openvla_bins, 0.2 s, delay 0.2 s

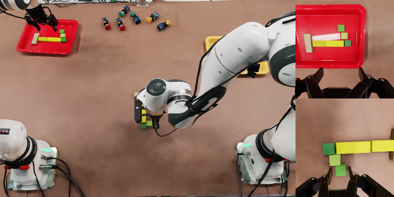R 37 110 1043, 1 42 91, -4 -91 42, 44. L -540 -368 1118, 1 42 91, 100 6 -4, 88. Camera 1016, -1 -41 -91

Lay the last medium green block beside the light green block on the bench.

137 123 110 128 125 130 203 128 128 128 128 128 128 255
